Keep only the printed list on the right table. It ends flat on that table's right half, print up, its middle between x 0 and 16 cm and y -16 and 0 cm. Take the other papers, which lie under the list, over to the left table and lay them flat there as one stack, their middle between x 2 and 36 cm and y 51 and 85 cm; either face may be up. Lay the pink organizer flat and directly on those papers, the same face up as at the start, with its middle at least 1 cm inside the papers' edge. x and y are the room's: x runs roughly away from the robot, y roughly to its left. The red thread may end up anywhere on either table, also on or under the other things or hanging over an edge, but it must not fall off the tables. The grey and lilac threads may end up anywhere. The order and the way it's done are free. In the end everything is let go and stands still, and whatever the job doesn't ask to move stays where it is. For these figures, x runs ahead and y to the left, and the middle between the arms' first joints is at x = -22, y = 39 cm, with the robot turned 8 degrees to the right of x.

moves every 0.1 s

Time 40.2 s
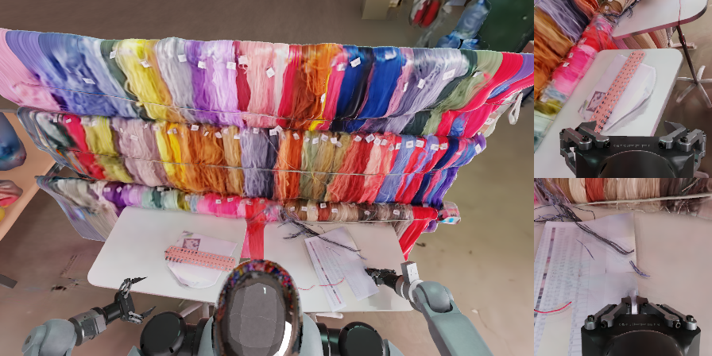C550 R599768355470576557594514531009e622682226 L399740326546565560533550420101e402664201

R555498499500507499492
R553499499501507500492
R552499499501507500492
R542500499500505499492
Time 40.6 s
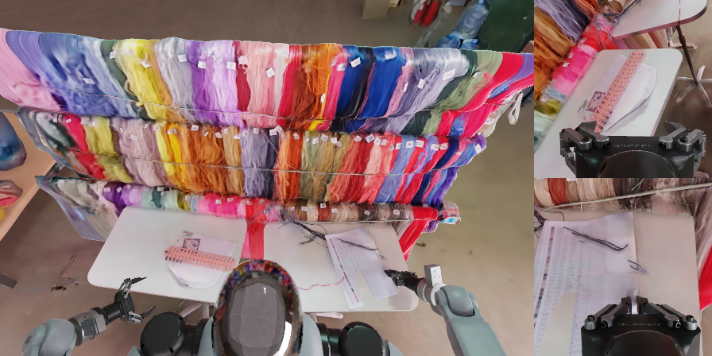C550 R619768354474576559596515523009e622681225 L399740326546565560533550420101e402664201

R534500500500503499492
R520500501
R514500501e500505500
R506500501e499505499
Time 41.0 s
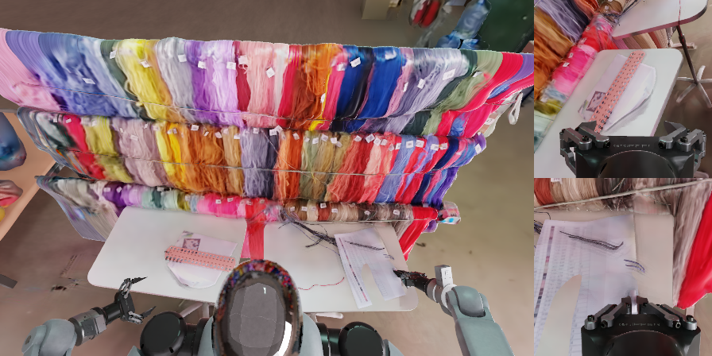C550 R626768354475576560597514522009e622682226 L399740326546565560533550420101e402664201

R503499501
hold
hold
hold
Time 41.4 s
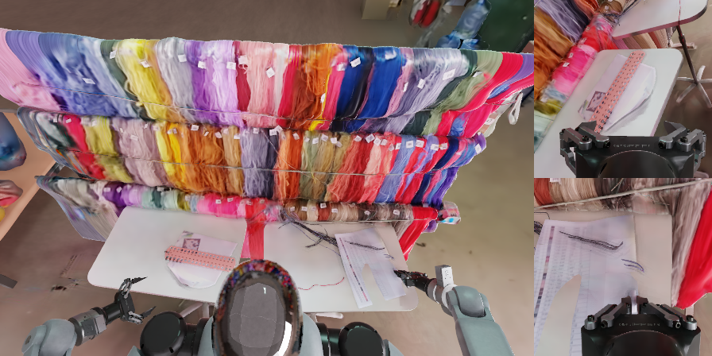C550 R626768354475576560597514521009e622682226 L399740326546565560533550420101e402664201

hold
hold
hold
hold
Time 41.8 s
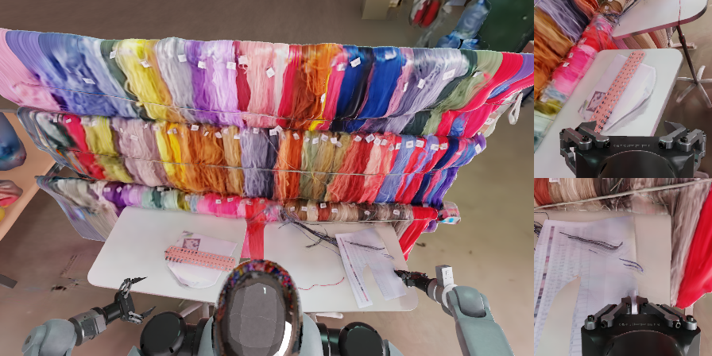C550 R626768354476576560597514521009e622682226 L399740326546565560533550420101e402664201

hold
hold
hold
hold
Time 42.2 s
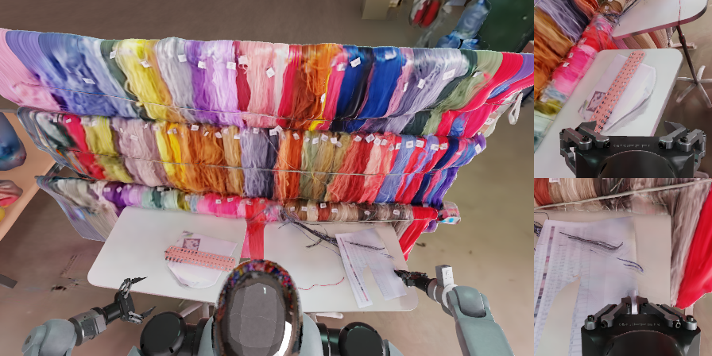C550 R626768354476576560597514521009e622683226 L399740326546565560533550420101e402664201

hold
hold
hold
hold
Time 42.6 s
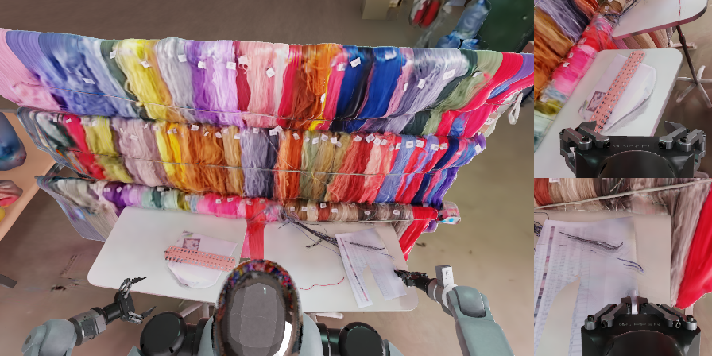C550 R626768354476576560597514521009e622683226 L399740326546565560533550420101e402664201

hold
hold
hold
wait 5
R500500500500500500509
